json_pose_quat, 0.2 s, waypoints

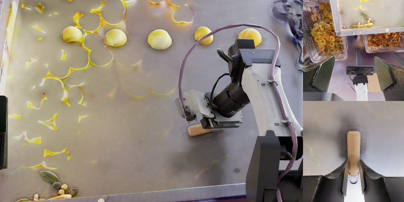R 507 -168 23, 1 44 -90, 96 26 13, 23. L 276 258 300, 44 2 -90, 2 -100 -1, 87. Camera -1 1 852, 57 -2 -82, -1 -100 2
{"right": {"position": [0.507, -0.168, 0.023], "rotation": [0.130, -0.582, -0.782, -0.182], "gripper": 0.023}, "left": {"position": [0.276, 0.258, 0.300], "rotation": [0.006, -0.974, -0.009, -0.227], "gripper": 0.087}}

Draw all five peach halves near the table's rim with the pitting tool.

{"right": {"position": [0.500, -0.165, 0.020], "rotation": [0.151, -0.577, -0.781, -0.183], "gripper": 0.000}}
